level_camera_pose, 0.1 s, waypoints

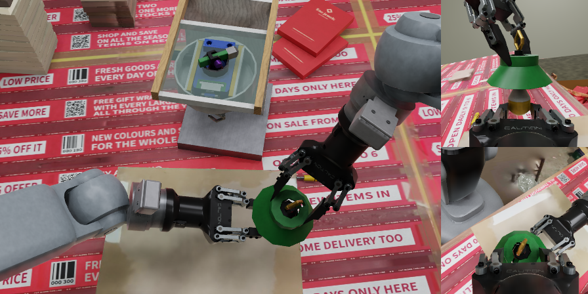R 105 680 296, -43 86 -27, -79 -22 57, 58. L 91 757 309, 96 27 1, -3 17 -98, 36. Camera 840, 0 86 51, 100 0 0
R526670324457586473421478557058 L523689327596527501497517402036

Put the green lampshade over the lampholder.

R526670324457586473421478557042 L523689327596528501497517401020
